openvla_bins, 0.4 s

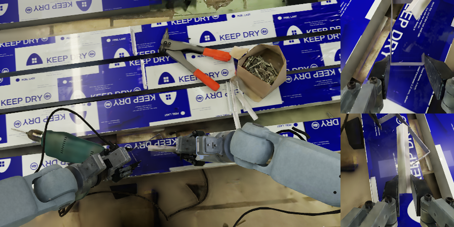R 16 101 1191, -56 9 82, 3 -99 13, 15. L -102 122 1213, 55 -16 82, 53 83 -19, 40. Camera 1331, 0 -22 -98

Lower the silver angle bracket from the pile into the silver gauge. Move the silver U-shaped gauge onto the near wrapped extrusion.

109 133 135 129 126 110 0 128 135 134 127 142 194 0
